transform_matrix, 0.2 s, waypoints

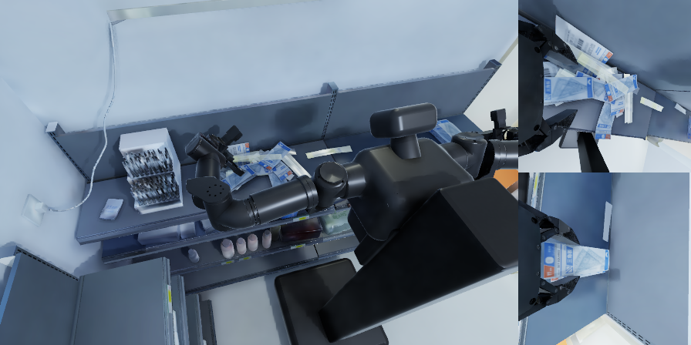R 315 -684 86, 75 3 -66, 6 -100 2, 75. L 378 424 93, 19 -48 -86, -94 -35 -1, 103. Camera -367 512 1027, 59 -14 -80, -23 -97 0
right matrix: 0.653 0.060 0.755 0.315 0.053 -0.998 0.033 -0.684 0.755 0.019 -0.655 0.086; gripper: 0.075
left matrix: 0.294 -0.937 0.188 0.378 -0.805 -0.349 -0.481 0.424 0.516 -0.010 -0.857 0.093; gripper: 0.103

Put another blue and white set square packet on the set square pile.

right matrix: 0.654 0.055 0.754 0.315 0.054 -0.998 0.026 -0.685 0.754 0.023 -0.656 0.085; gripper: 0.063
left matrix: 0.326 -0.927 0.184 0.367 -0.806 -0.374 -0.459 0.443 0.494 0.002 -0.869 0.088
